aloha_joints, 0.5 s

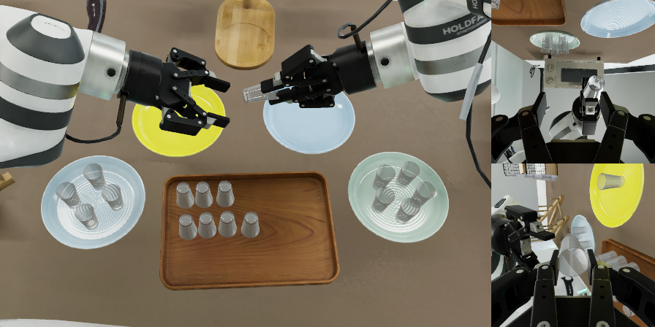R joints 28 7 -9 -123 79 115 -35, 485 -24 194, -10 91 -41, 3 -41 -91, 33. L joints -31 -6 5 -137 -85 126 -58, 449 50 202, 5 -90 -43, 100 6 -2, 68. Camera -16 3 850, 49 1 -87, 6 -100 2
[-0.540, -0.111, 0.081, -2.397, -1.475, 2.191, -1.004, 0.77, 0.487, 0.130, -0.163, -2.153, 1.383, 2.007, -0.607, 0.38]

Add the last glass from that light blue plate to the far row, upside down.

[-0.524, 0.043, 0.106, -2.361, -1.761, 2.006, -0.737, 0.77, 0.444, 0.182, -0.160, -2.213, 1.608, 1.844, -0.811, 0.00]
